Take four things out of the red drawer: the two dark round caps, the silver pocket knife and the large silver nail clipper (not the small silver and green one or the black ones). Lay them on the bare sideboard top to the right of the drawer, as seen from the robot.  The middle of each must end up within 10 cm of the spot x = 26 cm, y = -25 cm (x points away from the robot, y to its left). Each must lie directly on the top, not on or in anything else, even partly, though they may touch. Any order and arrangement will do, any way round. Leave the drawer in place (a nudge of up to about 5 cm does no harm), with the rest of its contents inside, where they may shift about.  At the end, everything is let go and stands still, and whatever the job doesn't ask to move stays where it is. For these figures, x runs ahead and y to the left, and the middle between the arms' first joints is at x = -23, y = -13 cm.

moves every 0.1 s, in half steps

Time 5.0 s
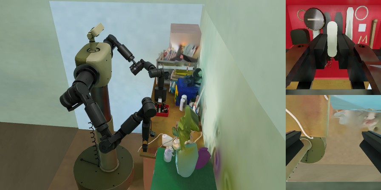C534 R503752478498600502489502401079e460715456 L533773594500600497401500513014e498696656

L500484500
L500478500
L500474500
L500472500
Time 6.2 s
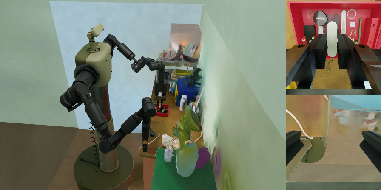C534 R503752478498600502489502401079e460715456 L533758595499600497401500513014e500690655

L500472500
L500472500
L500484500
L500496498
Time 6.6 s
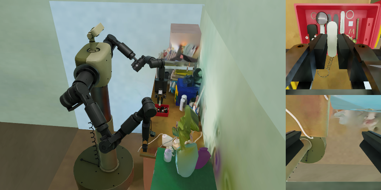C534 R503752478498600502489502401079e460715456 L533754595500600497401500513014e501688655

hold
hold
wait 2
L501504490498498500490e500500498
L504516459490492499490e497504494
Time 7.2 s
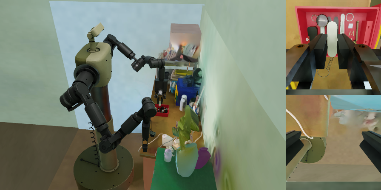C534 R503752478498600502489502401079e460715456 L534754592500600495401501511014e500688654

L508532425480486498490e493512495
L511538400472480499490e491516493
L514538388468476499490e489518491
L514532388466478500490e489518491
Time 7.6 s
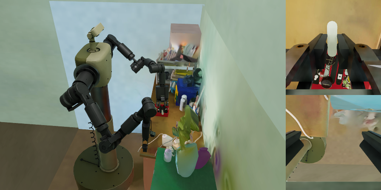C534 R503752478498600502489502401079e460715456 L537761570504596473400503495015e499690652

L513526400470480501490e489518493
L510518424476482501490e491512491
L507508453484490500490e496510498
L502504484e498502496
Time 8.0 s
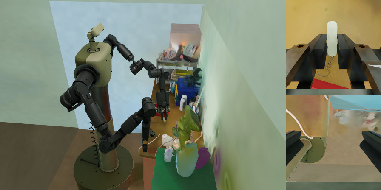C534 R503752478498600502489502401079e460715456 L539764556507591460401501484015e497693651

hold
hold
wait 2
L500512500
L500524500
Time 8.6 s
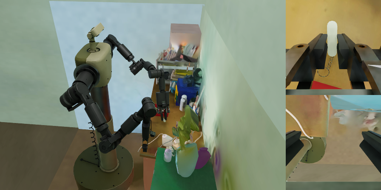C534 R503752478498600502489502401079e460715456 L539766556507591459401500484015e497693651

L500528500
L500528500
L500528500
L500520500
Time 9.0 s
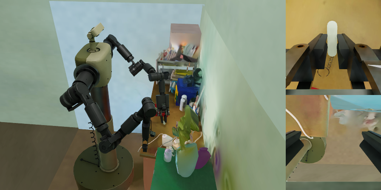C534 R503752478498600502489502401079e460715456 L539771556507591459401500484015e496695651

L500512500
L500504500500500500514e491508493
L500500500500500500512e493506493
L500500500500500500511
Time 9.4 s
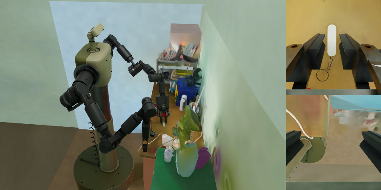C534 R503752478498600502489502401079e460715456 L539773556507591459401500484023e495697650

hold
hold
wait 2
L500488500
L500476500
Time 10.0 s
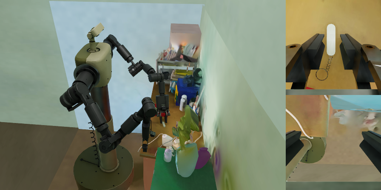C534 R503752478498600502489502401079e460715456 L538772556507591460401500484024e495697650

L500474500
L500480500
L500480500500500500515
L500476500500500500515
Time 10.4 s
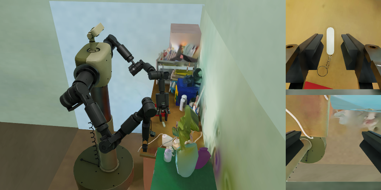C534 R503752478498600502489502401079e460715456 L538767556506591460401500484032e496695650

L500472500500500500511
L500472502
L500472500
L500482500
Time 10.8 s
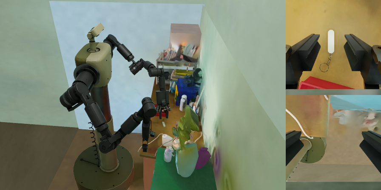C534 R503752478498600502489502401079e460715456 L538762556506591460401500484038e497693651

L500494500
hold
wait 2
L502504518508504499500e502492498
L500514560522516498500e508480499
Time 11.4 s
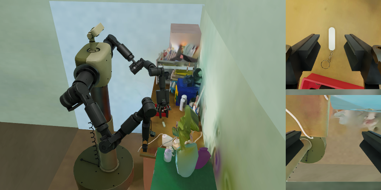C534 R503752478498600502489502401079e460715456 L538761560506593464401501488038e498691650

L499518605536528496500e513472505
L500512631542534497500e515466506
L501500621538530502500e513466505
L501494580525518503500e506476499
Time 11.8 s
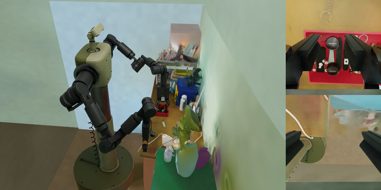C534 R503752478498600502489502401079e460715456 L538764584500599490401502511038e500685651

L501496532510506501500e504492502
L501500506
hold
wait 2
L500512498
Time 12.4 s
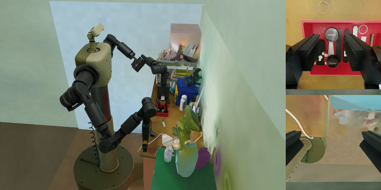C534 R503752478498600502489502401079e460715456 L538763586500600492401501513038e500684651

L502524498
L502528498
L502524498e489522491
L500522498e489524491
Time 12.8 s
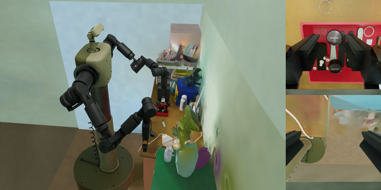C534 R503752478498600502489502401079e460715456 L539768586501600492401502513038e499686650

L498526496
L500524498
L500514498
L500510500
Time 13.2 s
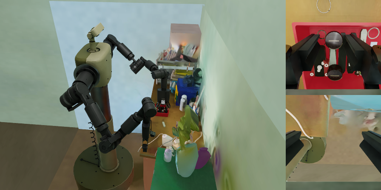C534 R503752478498600502489502401079e460715456 L539772586501600492401502513038e498688649

L500506500500500500480
L500500500500500500480
L500500500500500500486
L500500500500500500495
